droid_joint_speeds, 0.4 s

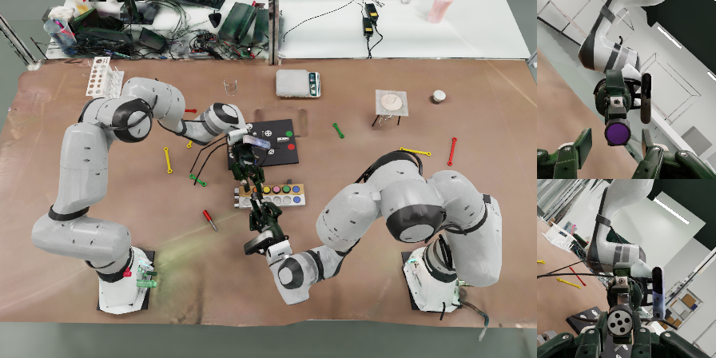R joints 74 39 23 -123 -115 80 111, 193 71 165, 92 38 9, 21 -67 71, 29. L joints -10 53 -29 -98 -40 81 96, 228 83 166, -96 -27 2, -18 68 71, 56. Camera -300 28 1286, 45 0 -89, 0 -100 0

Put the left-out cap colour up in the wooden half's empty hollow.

[0.00, 0.00, 0.00, 0.00, 0.00, 0.00, 0.00, 1.00, 0.00, 0.01, 0.00, 0.01, 0.00, -0.01, -0.01, 0.36]
